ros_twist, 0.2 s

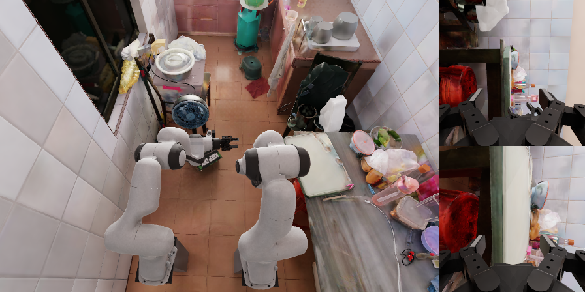R 465 -433 70, 23 -91 -34, 9 -33 94, 75. L 624 -145 39, 9 -100 0, 0 0 100, 75. Camera -131 -38 1259, 51 0 -86, 3 -100 2

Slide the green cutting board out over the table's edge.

right_twist: {linear: {x: 0.009, y: -0.003, z: -0.051}, angular: {x: -0.28, y: -0.07, z: -0.03}}
right_gripper: {position: 0.075}
left_twist: {linear: {x: 0.000, y: 0.000, z: 0.000}, angular: {x: 0.00, y: 0.00, z: 0.00}}
left_gripper: {position: 0.075}
